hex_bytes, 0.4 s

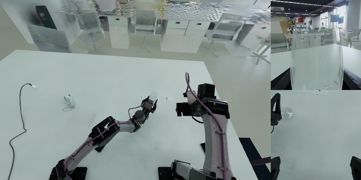R 291 577 337, -2 89 46, 100 1 3, 90. L 142 713 506, 50 -23 83, 86 4 -50, 55. Camera 882, 2 77 64, 100 -2 0

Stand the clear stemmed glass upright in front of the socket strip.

8008008008008008000007107FB7AC80B7F87FCD50
